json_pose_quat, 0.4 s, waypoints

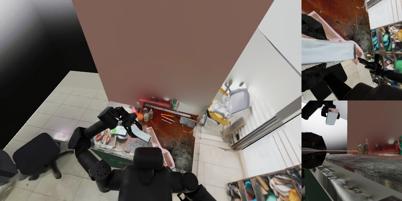R 139 -158 28, 82 58 -1, -1 0 -100, 2. L 317 69 241, -30 -56 -77, -89 46 1, 58. Camera -108 -12 1156, 64 0 -77, 3 -100 2
{"right": {"position": [0.139, -0.158, 0.028], "rotation": [0.626, -0.629, 0.327, -0.324], "gripper": 0.002}, "left": {"position": [0.317, 0.069, 0.241], "rotation": [0.293, 0.487, -0.804, 0.174], "gripper": 0.058}}

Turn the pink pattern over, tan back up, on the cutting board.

{"right": {"position": [0.137, -0.158, 0.054], "rotation": [0.627, -0.628, 0.329, -0.323], "gripper": 0.000}, "left": {"position": [0.318, 0.070, 0.240], "rotation": [0.293, 0.487, -0.805, 0.172], "gripper": 0.017}}
